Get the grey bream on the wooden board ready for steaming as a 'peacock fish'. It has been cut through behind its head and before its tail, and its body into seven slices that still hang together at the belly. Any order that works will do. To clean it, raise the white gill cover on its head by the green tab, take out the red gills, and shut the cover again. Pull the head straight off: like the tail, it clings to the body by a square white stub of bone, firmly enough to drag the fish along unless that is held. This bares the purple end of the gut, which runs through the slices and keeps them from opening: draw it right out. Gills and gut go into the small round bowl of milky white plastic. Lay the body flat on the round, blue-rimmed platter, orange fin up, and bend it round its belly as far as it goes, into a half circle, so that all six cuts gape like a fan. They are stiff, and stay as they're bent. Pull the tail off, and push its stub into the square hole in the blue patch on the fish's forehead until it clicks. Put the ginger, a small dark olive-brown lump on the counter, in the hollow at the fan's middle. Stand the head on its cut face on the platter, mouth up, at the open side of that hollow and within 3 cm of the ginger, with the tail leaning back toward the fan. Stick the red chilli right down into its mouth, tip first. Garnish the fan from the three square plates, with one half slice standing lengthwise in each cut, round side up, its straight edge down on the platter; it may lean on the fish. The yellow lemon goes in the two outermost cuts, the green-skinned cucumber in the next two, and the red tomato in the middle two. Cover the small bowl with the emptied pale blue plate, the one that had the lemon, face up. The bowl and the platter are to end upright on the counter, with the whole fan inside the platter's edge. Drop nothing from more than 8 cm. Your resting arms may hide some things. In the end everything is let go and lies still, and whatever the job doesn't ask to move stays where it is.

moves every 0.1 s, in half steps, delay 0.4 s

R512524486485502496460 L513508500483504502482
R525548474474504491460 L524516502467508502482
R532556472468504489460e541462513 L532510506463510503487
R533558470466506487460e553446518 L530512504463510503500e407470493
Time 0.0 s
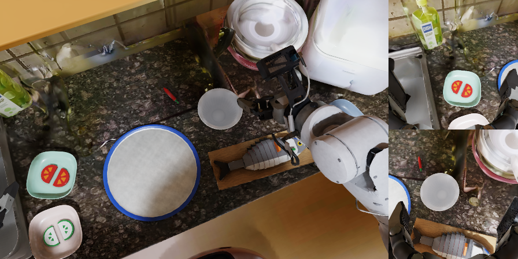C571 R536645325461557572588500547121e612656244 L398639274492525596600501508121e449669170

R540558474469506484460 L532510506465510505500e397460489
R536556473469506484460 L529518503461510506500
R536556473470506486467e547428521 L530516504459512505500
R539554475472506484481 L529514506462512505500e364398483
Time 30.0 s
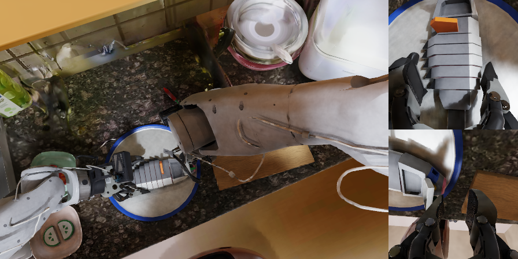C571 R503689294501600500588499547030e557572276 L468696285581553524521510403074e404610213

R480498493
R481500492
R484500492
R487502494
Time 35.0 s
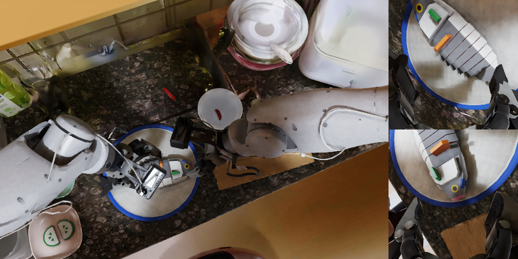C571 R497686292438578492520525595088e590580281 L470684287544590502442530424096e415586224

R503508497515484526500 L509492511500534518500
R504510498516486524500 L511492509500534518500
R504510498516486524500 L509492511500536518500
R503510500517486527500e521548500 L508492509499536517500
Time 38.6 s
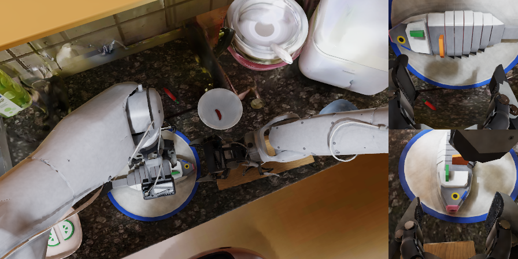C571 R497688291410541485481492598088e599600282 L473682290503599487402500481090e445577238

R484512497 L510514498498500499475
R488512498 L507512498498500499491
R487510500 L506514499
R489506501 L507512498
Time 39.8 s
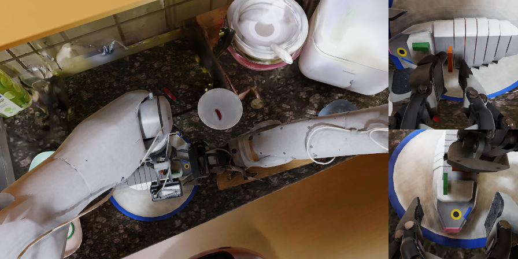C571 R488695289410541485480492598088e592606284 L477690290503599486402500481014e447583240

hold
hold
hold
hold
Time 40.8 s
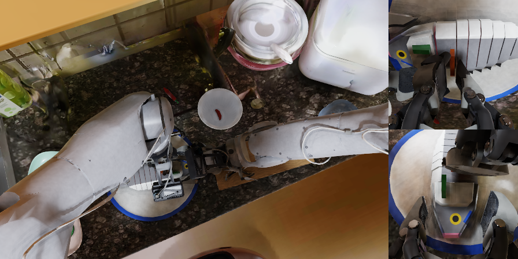C571 R487696289410541485480493598077e590607284 L477692290503599486402500481007e447584241

hold
hold
hold
hold
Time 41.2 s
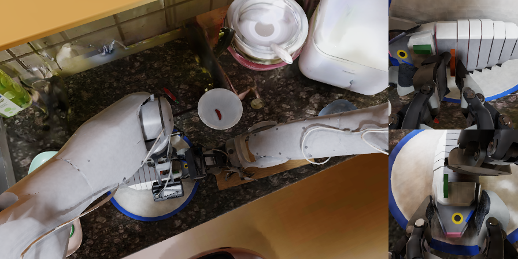C571 R487696289410541484479493598059e590607284 L477692290503599487402500481006e447584241

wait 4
L498500499
L494500501500498500496
L490500499
L483500499
L481500497
L478500498
R502500504 L500500500500500500496
R502500504 L500500500
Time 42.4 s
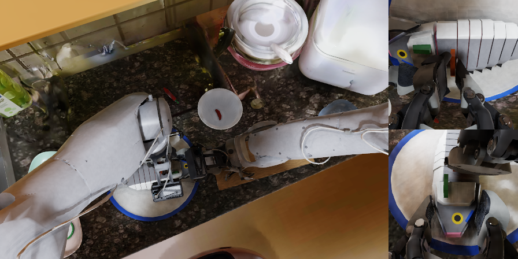C571 R487696288410541484479493598059e589607284 L477692290504599487402502480006e446584241

hold
hold
hold
L499500502
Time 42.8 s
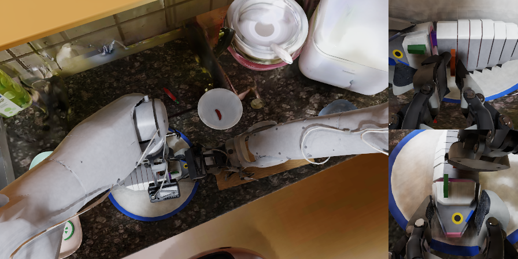C571 R487696289410541484479493598059e589607284 L476692290504599487402502480006e445583240

L496500505500496500496
L490500502
L484500500
L486500498
L483500499
L478500498
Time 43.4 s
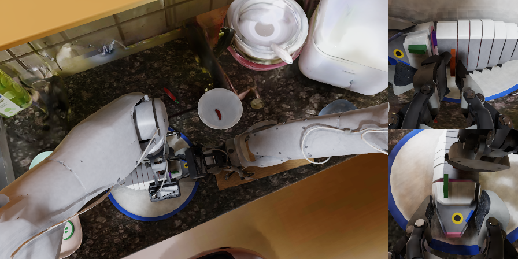C571 R487696289410541484480493598059e589607284 L476692290505599487402502480006e445584240

L478502498
L483500499
L480500499
L479500500
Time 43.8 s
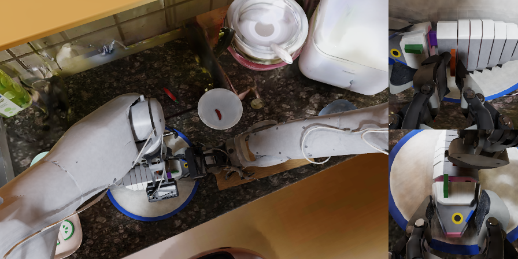C571 R487696289410541484480493598059e590607284 L474692290506599487402503479006e444583240

L479500500
L477500502
L480500502
L479500500
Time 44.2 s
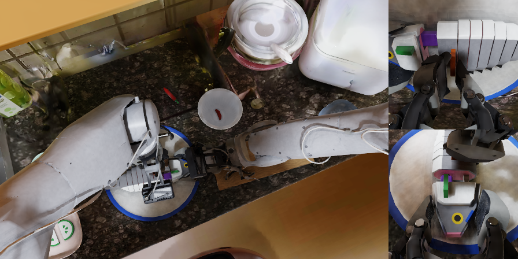C571 R487696289410541484480493598059e590607284 L472692289506599487402503479006e442583239

L477500499
L480500502
L486500504
L489500504
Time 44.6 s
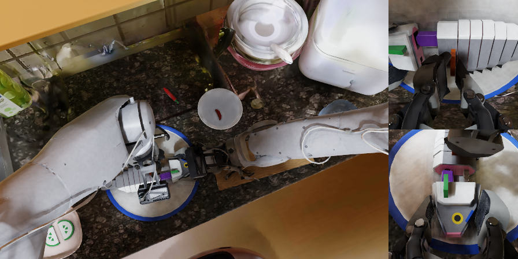C571 R487696289410541484480493598059e590607284 L470692288506599487402503479006e441582239

L489500504
L489500504
L489500504
L489500504
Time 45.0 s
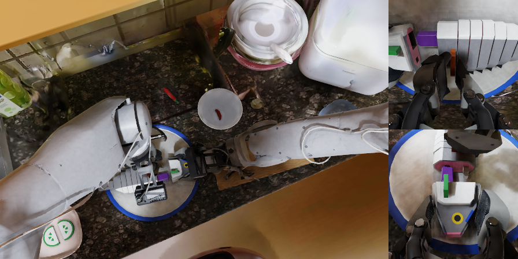C571 R487696289410541484480493598059e590607284 L469692288506599487402503479006e440582239

L492500504
L495500503
L496500502
hold
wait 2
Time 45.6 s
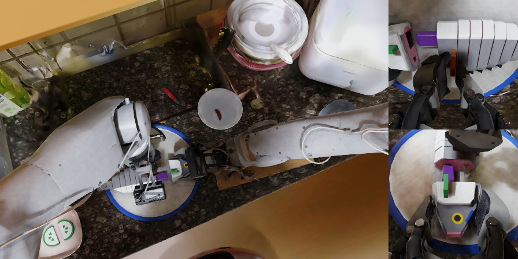C571 R487696289410541484480493598059e590606284 L468692288505599487402502479006e440582238

hold
R513472503 L497494500
R526446503 L493486499
R522456511 L497486500
R524468512512498492490 L500484500
R530472507521494484490 L500482497
R532464511531492482490 L498478499
R534468510532492480490e537446481 L500478500
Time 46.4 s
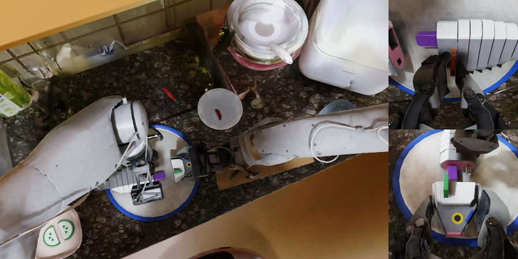C571 R489690289410541484479493598059e593602284 L466691288504599487402501479006e439581238

R533470507532490477490e534450479 L506474499501500493496
R532468508532490480490 L510472501502500486496
R534470510534490479490 L519466503504500480496
R536476509534492479490 L524462502505500475496
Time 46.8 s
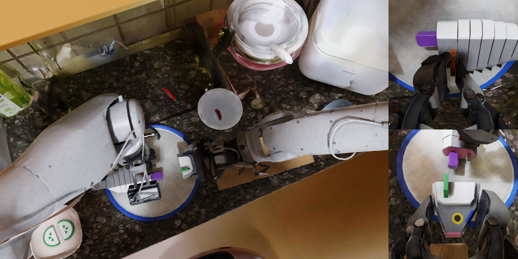C571 R495685290416553487473481594059e598593281 L465688288504599487402501479006e438579237

R535478508532490477490 L527458502506500471496
R539480506530488476490 L527458502506498471496
R539484506529486475490 L526458503505498473496
R542488506526484475490e505464481 L529458503506500471496
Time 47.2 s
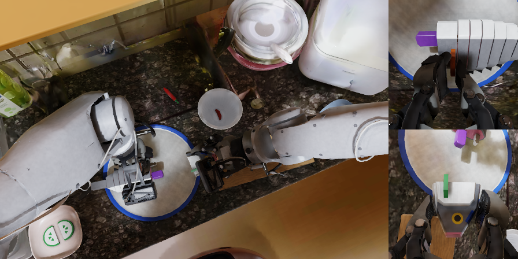C571 R501681290426567493463467587059e603584278 L465684288511599488403509479006e435577235

R543492507526482472490e504468483 L527458502506500471496
R543494507526484472490 L527458502505498473496
R542496506526484475490 L519472503503500484496
R545498506527484473490 L512486502501500493496
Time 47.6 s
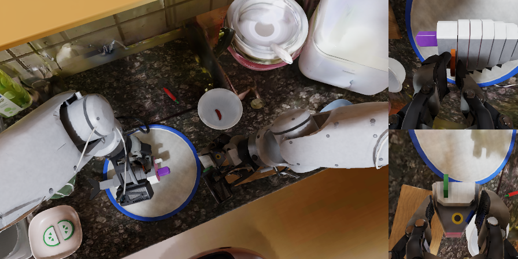C571 R510678291440580504447457573059e604574274 L470676288532595493407530478006e427575230

R546502507526484472490 L508494499e494506498
R543504505526484472490 L508494499
R542508506523482470490 L508496499
R541512503518480469490 L510496498
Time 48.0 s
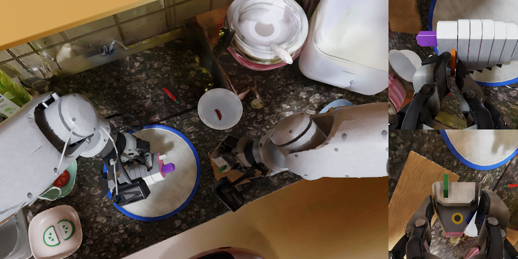C571 R519678292455589513431457558059e603568271 L473670289544590495412542478006e422575227

R540516508518482469490e462488505 L508496499
R540520505520482467490e460494508 L508494499
R536522501518482469490 L507494501
R536522501517480467490 L507496501
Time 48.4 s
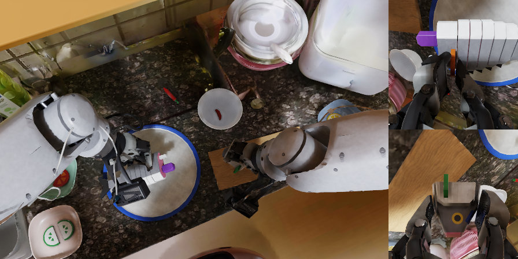C571 R527679292472593523416464542059e597562269 L473670289544590496412543478006e421576226

R531520503515480466490 L507496501
R529520503514480465490 L507496501
R517520501509486476490 L508496499
R510520503506494487490 L508496499
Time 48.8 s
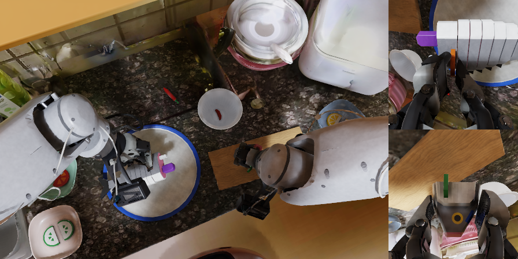C571 R534682293487594532407478529058e590560270 L473670288544589495412542478006e421576226

R506514505504498495490 L506496499
R502512504 L506496499
R503512505 L506496499
R503514505 L506496499
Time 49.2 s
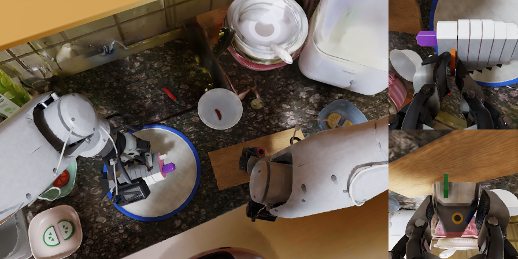C571 R540687293503592540401497515058e577560272 L473670289545589495412543478006e421576226

R502512507 L506496499
R501512506 L506496499
R501512506 L504498501
R501508506
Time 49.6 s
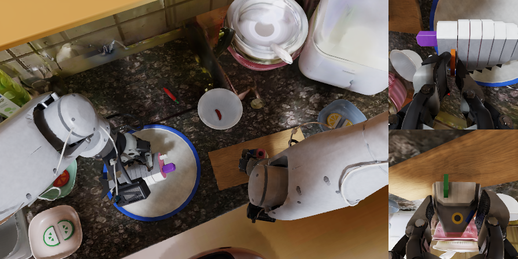C571 R540689293504591540401498514058e575562274 L473670288545589495412543478006e421576226

R502502507
R501500508
R501498508
R499498507
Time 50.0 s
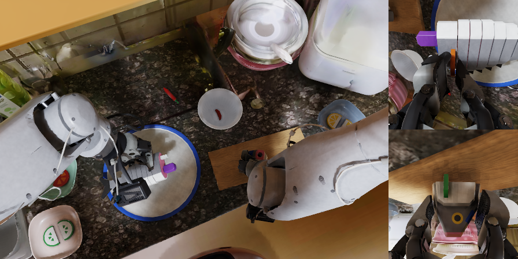C571 R540692293504591540401498514058e574564275 L473670288545589495412543478006e421576226

R501498506
R501498506
R501498506
R501498506
R501498506
R501500506
R501500506
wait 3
R500504500
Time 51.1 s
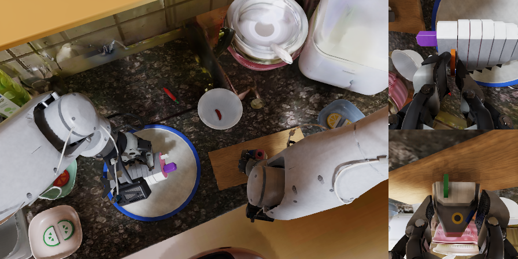C571 R540692294504591541401498514058e574565275 L474670289545589495412543479006e421576227

R500510500
R500512500
R502514501
R500514500
R501512498
R501512498
R500500500
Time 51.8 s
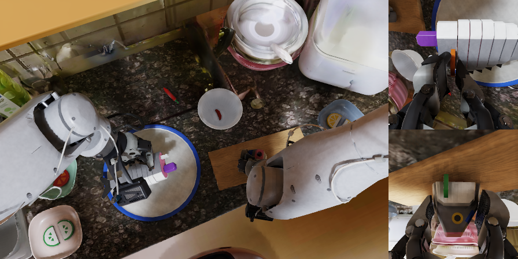C571 R540694294504591541401498514058e573566276 L474670289545589495412543479006e421576227

R500500500
R500498500
hold
hold
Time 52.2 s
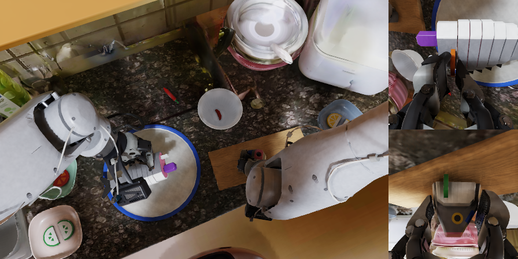C571 R540695294504591542401498514059e573567277 L474670289545589495412543479006e421576227

hold
hold
R501500498500500500526
R501498498502500501526
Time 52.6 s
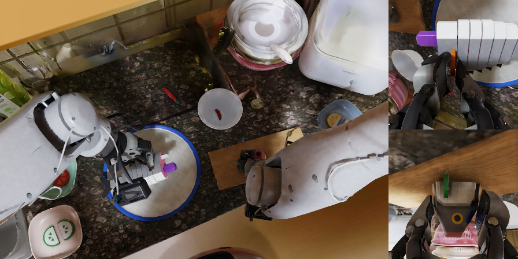C571 R540695294504591541401498514059e573567277 L474670289545589495412543479006e421576227

R501488493500500500523
R500480487500500500506
R497458479
R496440471
R488442477500500503500
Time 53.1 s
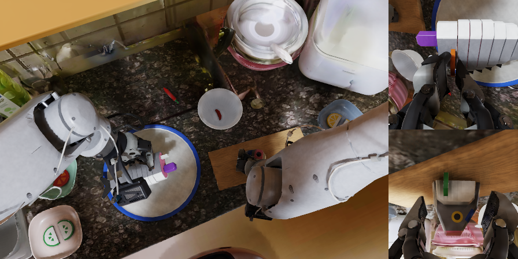C571 R540694294504591542401498514080e573566276 L474670289545589495412543479006e421576227

R483452483498502506500
R475466489492512516500
R468474494487520525500
R462478499484524531500e567510498
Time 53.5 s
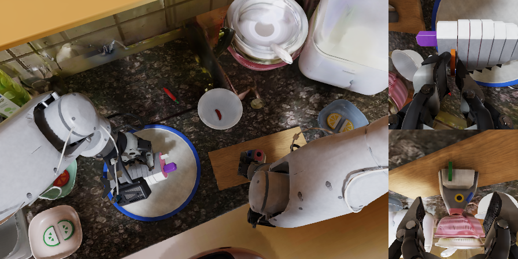C571 R540686290504591541401498515083e576561272 L474670289545589495412543479006e421576227

R458478504484524531500e564516501
R459480502484526531500
R459480502484526531500
R459480502483524527500
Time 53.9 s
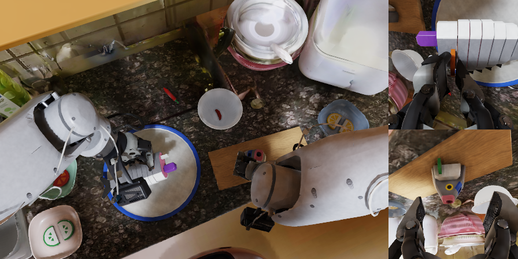C571 R535680288497594534404488524083e584557269 L474670289545589495412543479006e421576227

R461480504481524526500
R458480504478524526500
R459480502477524525500
R459480502476524522500
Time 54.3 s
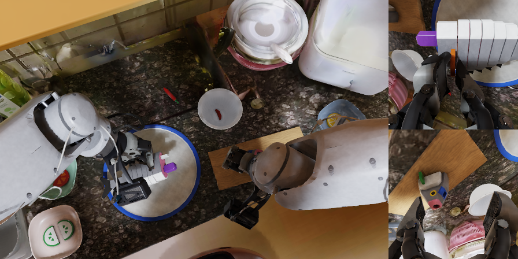C571 R528677287484595526413474541083e593560269 L474670289545589495412543479006e421576227

R460482501476522522500e526530509
R460482501477522525500e528534510
R459482499477524525500
R459482502475524524500
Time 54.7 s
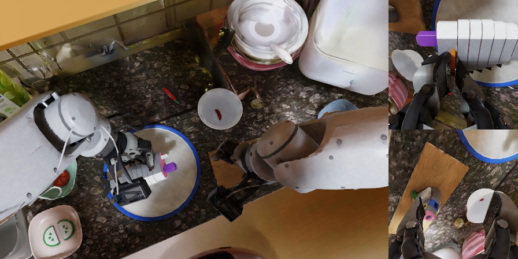C571 R519672288469594514428468562083e600563269 L474670289545589495412543479006e421576227

R460482501474522522500
R462482502473522519500
R460482501472520518500
R459484502471520520500
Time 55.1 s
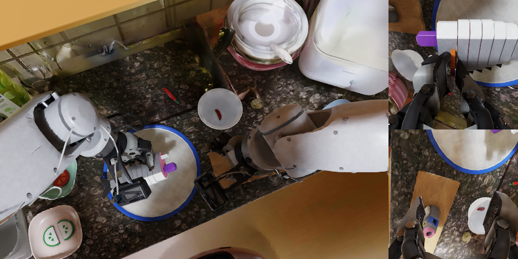C571 R511668287455589504445469578083e604568271 L474670289545589495412543479006e421576227

R462484502469520518500e504532514
R469488500469520516500
R472490500469518516500
R476500498477512512500
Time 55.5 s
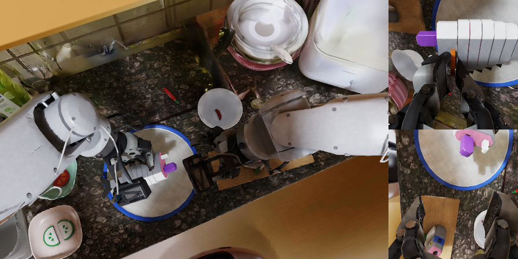C571 R504665287444583496460478589083e605571272 L474670289545589495412543479006e421576227

R477508499486508507500
R487508497493504502500
R490508497
R490510497
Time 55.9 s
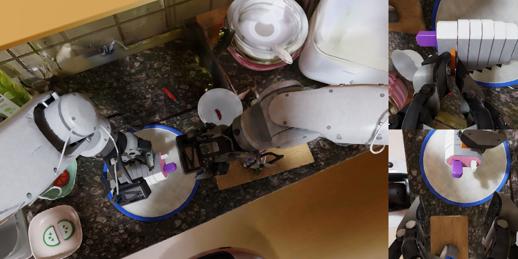C571 R497661287433573486476496597083e605577274 L474670289545589495412543479006e421576227

R488512495
R490512497
R490510497
R490510497
